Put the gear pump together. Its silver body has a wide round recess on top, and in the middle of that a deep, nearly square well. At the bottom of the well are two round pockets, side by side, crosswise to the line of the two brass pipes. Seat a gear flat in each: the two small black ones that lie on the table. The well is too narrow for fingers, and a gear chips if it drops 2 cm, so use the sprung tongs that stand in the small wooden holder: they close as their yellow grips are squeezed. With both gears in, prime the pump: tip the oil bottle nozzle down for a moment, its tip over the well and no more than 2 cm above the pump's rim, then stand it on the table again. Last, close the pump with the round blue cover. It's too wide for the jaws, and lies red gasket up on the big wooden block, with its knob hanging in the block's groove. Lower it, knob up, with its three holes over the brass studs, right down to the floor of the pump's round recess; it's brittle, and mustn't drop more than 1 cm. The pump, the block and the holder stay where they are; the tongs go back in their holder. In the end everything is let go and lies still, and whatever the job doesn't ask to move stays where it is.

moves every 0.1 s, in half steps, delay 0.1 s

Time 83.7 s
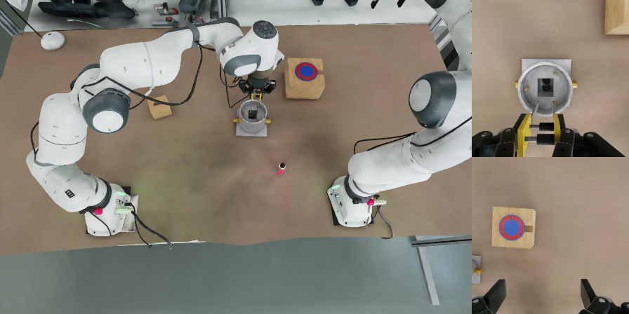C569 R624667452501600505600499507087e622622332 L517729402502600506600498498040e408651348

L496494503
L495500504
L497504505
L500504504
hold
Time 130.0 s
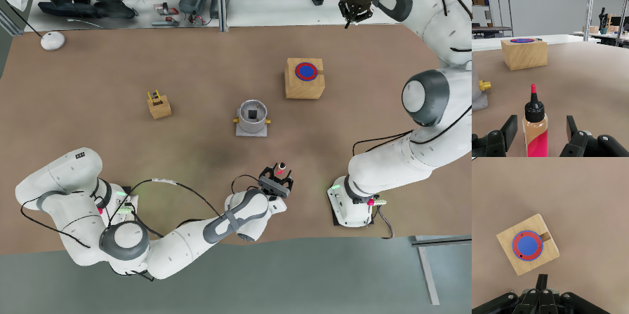C569 R600694457501600503587500451000e619623337 L549771340548526583587499450062e419701253

R457578508500538500500 L450452450
R456582510500540500500 L453440460
R458576509500536500500 L457436474
R456580510500536500500 L466434488499498506500
R456582510501538498500 L470438497499498506500
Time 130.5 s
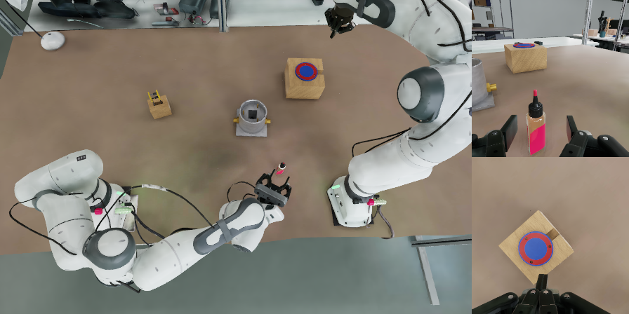C569 R592707459501600502573501432000e617624341 L545762332548526584587497451062e414694249

R458576509501536498500 L475448500501498507500
R458580509501536498500 L477464501501498507500
R457582511501538498500 L478478499501500507500
R465576510501536498500 L479488497502500508500
R462580511499536497500 L480492496502500508500
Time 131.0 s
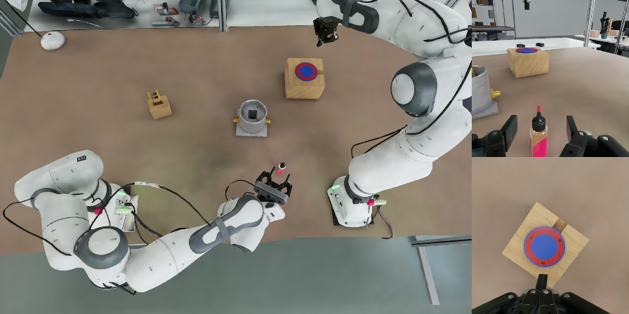C569 R583721461499600501555501416000e615626347 L545757333547527584588496452062e413689248

R462582511499538497500 L482492495502502508500
R464578512500536496500 L482492495502502508500
R462582511502536496500 L484492496502500505500
R459584512502538496500 L489492496
R465578510502534496500 L494494499
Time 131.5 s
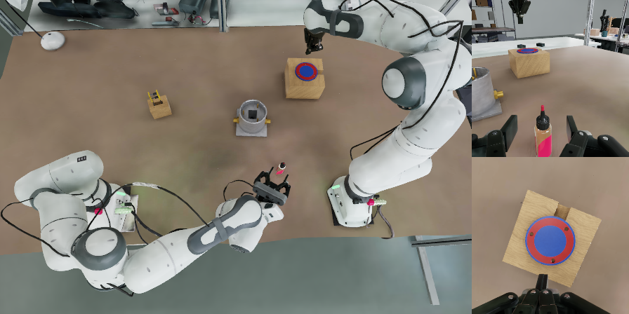C569 R575735463499600500533500406000e612630354 L543756332547528584587500451062e412688247

R465576510502534496500 L497496501
R467572509502532496500
R472564510502530496500
R476556510502526496500 L504502502
R483546511502522496500 L504502500
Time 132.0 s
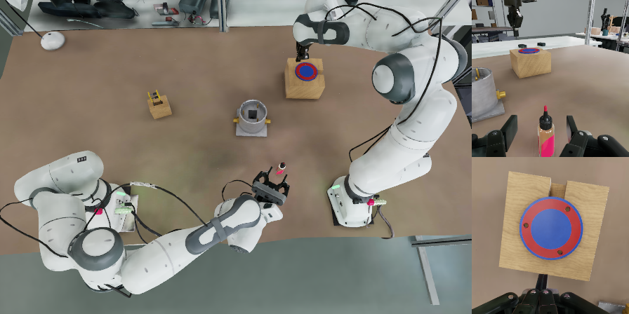C569 R567748463499600500513500401000e609633360 L542756332546528584588500452062e411687247

R489538512502518496500 L504502500
R492530514502514496500 L504502500
R493524512502512496500 L504502500
R492522514502510496500 L504502500
R492520514502510496500 L504502500
